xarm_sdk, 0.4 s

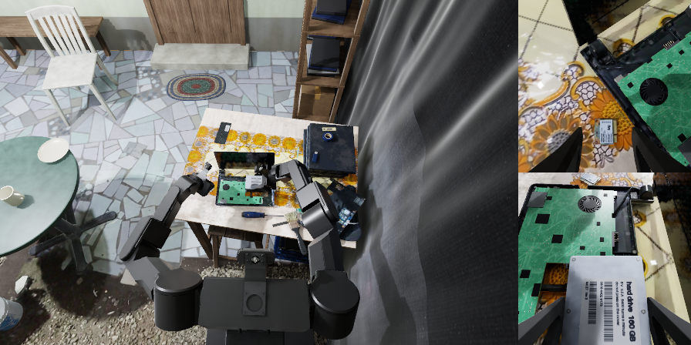R 567 26 35, 4 76 -65, 100 -1 6, 70. L 541 242 53, 47 -34 -81, -58 -81 0, 44. Camera -105 -28 1265, 51 3 -86, 4 -100 -2
right.set_servo_cartesian([567.0, 25.8, 34.8, 174.9, -49.3, 93.4])
right.set_gripper_position(592)
left.set_servo_cartesian([540.9, 241.8, 53.2, -179.8, -35.5, -35.9])
left.set_gripper_position(370)

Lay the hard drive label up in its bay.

right.set_servo_cartesian([566.0, 24.9, 25.8, 175.1, -48.7, 93.3])
right.set_gripper_position(241)
left.set_servo_cartesian([541.0, 241.7, 53.3, -179.8, -35.5, -35.9])
left.set_gripper_position(373)
